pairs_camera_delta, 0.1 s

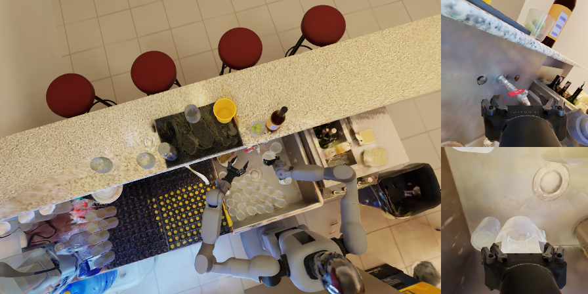R 366 82 1784, -13 -24 96, -96 27 -6, 79. L 135 73 1452, 56 -74 37, 79 36 -49, 80. Camera 1949, 0 -18 -98

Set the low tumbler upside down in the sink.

R: position x=-3 y=+1 z=+15 rotation rx=-0.1 ry=+0.3 rz=-0.3 grip=-41 | L: position x=+1 y=-3 z=+5 rotation rx=+0.0 ry=-2.6 rz=+1.0 grip=-4
